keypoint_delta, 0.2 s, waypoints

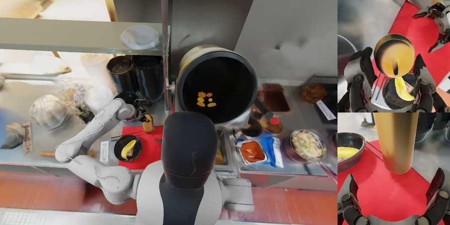R -61 1109 548, -88 8 47, 47 0 88, 117. L -146 964 588, 44 85 30, 56 1 -83, 63. Camera 1331, 1 84 54, 100 -1 0

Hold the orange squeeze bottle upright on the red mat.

R497499500502498502497498494 L499499500494499514510499489
